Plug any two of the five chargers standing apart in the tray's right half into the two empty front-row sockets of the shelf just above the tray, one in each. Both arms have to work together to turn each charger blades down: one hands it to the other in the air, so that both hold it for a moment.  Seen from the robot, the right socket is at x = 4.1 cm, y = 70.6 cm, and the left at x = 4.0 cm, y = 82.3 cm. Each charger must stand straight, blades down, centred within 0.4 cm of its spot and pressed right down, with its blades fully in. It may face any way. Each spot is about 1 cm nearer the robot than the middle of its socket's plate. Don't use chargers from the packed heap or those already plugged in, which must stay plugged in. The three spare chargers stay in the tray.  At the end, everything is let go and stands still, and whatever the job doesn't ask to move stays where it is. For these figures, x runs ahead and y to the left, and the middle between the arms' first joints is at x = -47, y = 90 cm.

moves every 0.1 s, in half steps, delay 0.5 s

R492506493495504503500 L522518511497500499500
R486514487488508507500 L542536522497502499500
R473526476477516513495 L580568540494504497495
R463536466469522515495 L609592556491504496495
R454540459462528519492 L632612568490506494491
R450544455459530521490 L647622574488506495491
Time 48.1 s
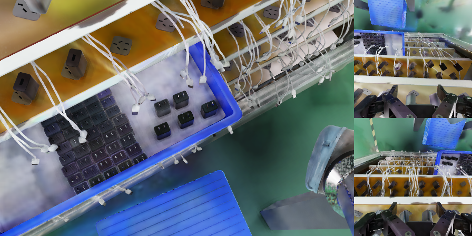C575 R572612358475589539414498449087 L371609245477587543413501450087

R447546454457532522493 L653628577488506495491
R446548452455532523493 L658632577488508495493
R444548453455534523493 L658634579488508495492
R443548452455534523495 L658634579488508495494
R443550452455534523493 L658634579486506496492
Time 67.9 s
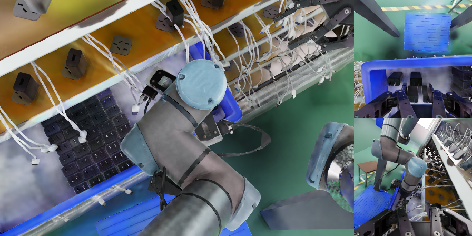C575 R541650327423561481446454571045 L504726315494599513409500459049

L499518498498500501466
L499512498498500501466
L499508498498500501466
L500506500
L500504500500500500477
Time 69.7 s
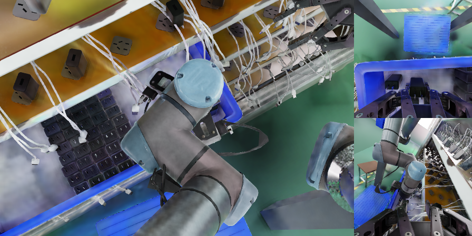C575 R541650327423561480446455571045 L504726315495599512409500459036

R399552451 L464376468584508428490
R389556445 L463376466585508427490
R384558441 L462376464585508427490
R381560438 L461378462587508426490
R380560437 L463388463579508433490
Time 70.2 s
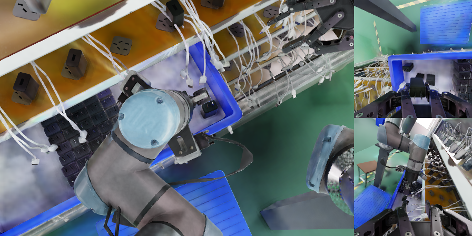C575 R538652326423561481446455571045 L502703313519590539412533466036

R380560437 L464398465573506438490
R393554443 L472422470554504454490
R405546448 L478448478535502469490
R433532462 L487472484520502482490
R458520473 L492486490510502492490
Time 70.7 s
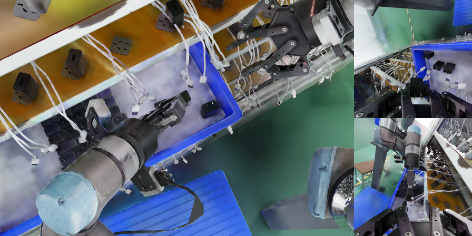C575 R521660319424562481446454571045 L498686310548555568430571491036

R477510483 L495494496
R488506491 L498496497
R494504494
R498502497
hold
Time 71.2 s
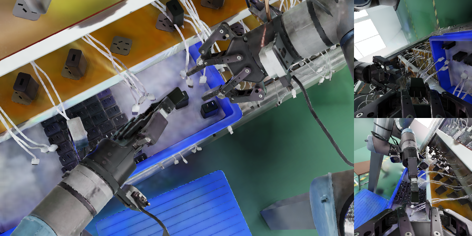C575 R506668311423561481446454571045 L494676306558524578448584513036

hold
hold
hold
hold
hold
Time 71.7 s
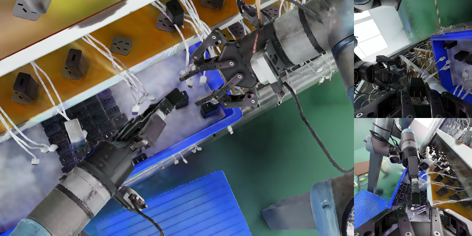C575 R504669310423561481446454571045 L494675306559522578449584515036

hold
hold
R491506500
R483512498
R468524492
R456534488
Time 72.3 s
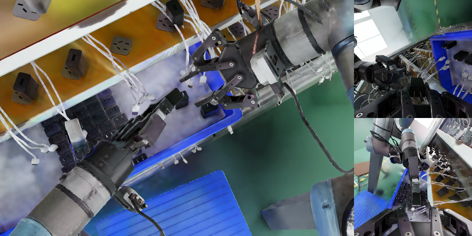C575 R504669309423561480446455571045 L494675306559523578448584515036

R448542485
R443546484
R448544485
R453538485
R466528489
R477518492
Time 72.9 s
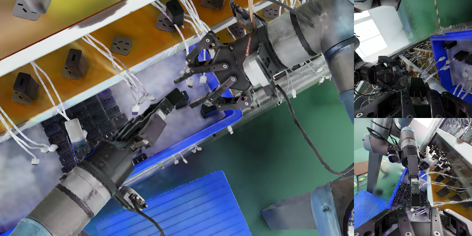C575 R501671309423561481446454571045 L494675306559523578448584515036

R488512495
R494508497
R496506497500500500465
R499504498500500500465
R499502498500500500465
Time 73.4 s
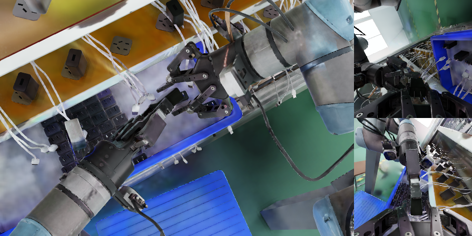C575 R494677307423561481446454571045 L494675306559522578448584515036

hold
R500500500500500500478
R500500500500500500485
R500500500500500500485
R500500500500500500485 L500500500500500500514
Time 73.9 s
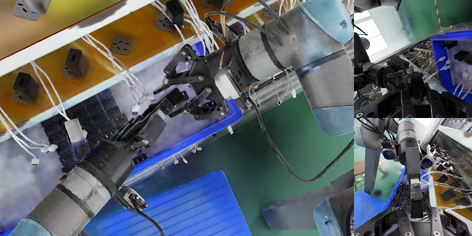C575 R493678307423561481446454571038 L494675306559522578448584515036

L500500500500500500513
L485494481500500500513
L471490464500500500513
L441482432497498502513
L416476407494496506500
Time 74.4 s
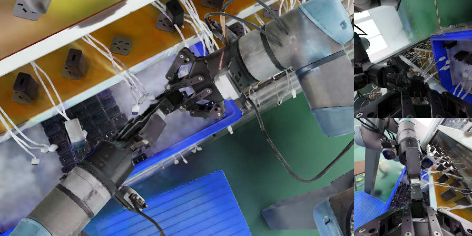C575 R493678307423561481446454571025 L494675306559523578448584515036

R497496504513496495490 L388484398480490518500
R494492510528492489490 L367492398468486529500
R487486518553484480490 L351504402456480541500
R482478526574478472490 L341512403448478547500
R477474533589472466490 L353516413452478545500
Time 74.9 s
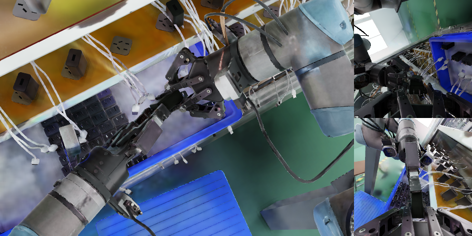C575 R493678307423561481446454571025 L491675302559523577448584514049

R476472539597470464490 L367518421457482542500
R473470542602468461490 L404514443469486531500
R471468546604468460490 L437510462481492520500
R468470550604468460490 L465506478490496510500
R465470552607468461490 L482504487496498505500
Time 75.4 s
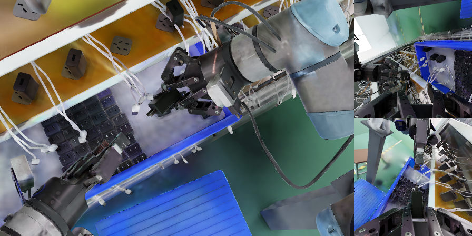C575 R492678308429570488438447558025 L472673288548545576435576496049

R462472555607468461490 L490502494
R460474559607468461490 L494500497
R454480569607468461490
R449486577606468459490
R440498593602470461490
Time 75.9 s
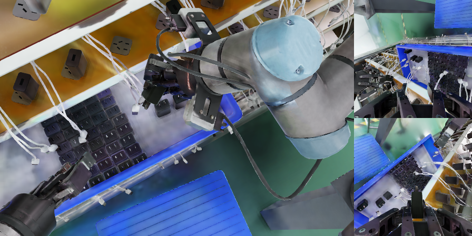C575 R488674314445581518420442516025 L458675280535562570426564480049

R431508607600470462490
R436514602587474467490
R441518595576478471490
R459514566553486480490
R475510541533492486490
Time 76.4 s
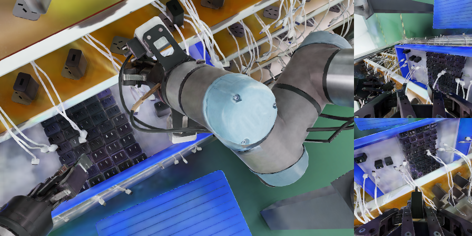C575 R481672324455571553411463473025 L457675279534563570425563480049

R487506521518496492490
R492504511509498495490
R496502505
hold
hold
